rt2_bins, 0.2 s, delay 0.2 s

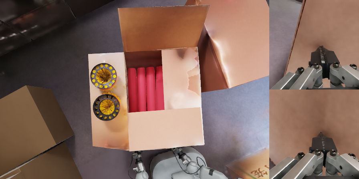R 332 50 426, 86 34 -38, 47 -83 31, 0. L 381 345 427, 93 -5 -37, 11 -91 39, 0. Camera 723 268 1794, 8 -2 -100, -24 -97 0

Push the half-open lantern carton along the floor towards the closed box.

0 118 127 121 127 131 130 255 124 127 124 128 130 128 255
